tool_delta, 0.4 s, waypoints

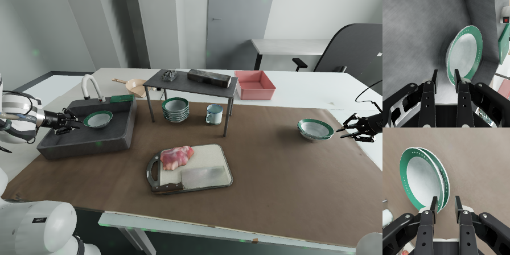R 690 532 563, -34 82 46, 49 57 -66, 30. L -613 538 671, 37 72 59, 37 -70 62, 30. Camera 623, -1 65 76, 100 2 0

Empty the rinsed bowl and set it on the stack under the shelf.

R501501500500500500501 L503500502500500500499
